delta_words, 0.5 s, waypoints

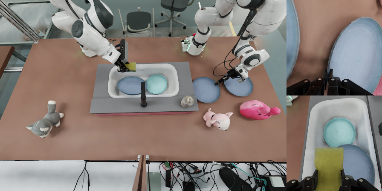R -112 625 429, 44 89 10, 4 9 -100, 44. L 639 910 437, -54 80 -27, -71 -60 -37, 7. Camera 937, -2 94 34, 100 2 0

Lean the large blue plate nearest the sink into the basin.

R right 0 close 39 L left 12 up 137 near 12 tipnear 1 cw 6 tipleft 1 close 7
